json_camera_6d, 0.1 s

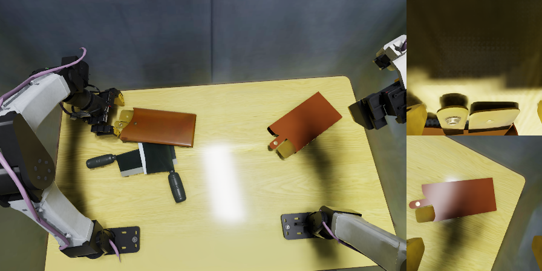R 354 -81 439, -3 -18 98, 86 -51 -7, 93. L -282 -59 730, 35 28 90, 3 -96 29, 93. Camera 697, 0 -28 -96
{"right": {"position": [0.354, -0.081, 0.439], "rotation": [-0.508, -0.843, -0.176, 0.861, -0.505, -0.066], "gripper": 0.093}, "left": {"position": [-0.282, -0.059, 0.730], "rotation": [-0.938, 0.075, 0.340, 0.028, -0.957, 0.289], "gripper": 0.093}}

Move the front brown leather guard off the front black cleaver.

{"right": {"position": [0.354, -0.081, 0.439], "rotation": [-0.507, -0.844, -0.175, 0.861, -0.504, -0.065], "gripper": 0.094}, "left": {"position": [-0.276, -0.055, 0.731], "rotation": [-0.941, 0.075, 0.329, 0.031, -0.951, 0.307], "gripper": 0.094}}
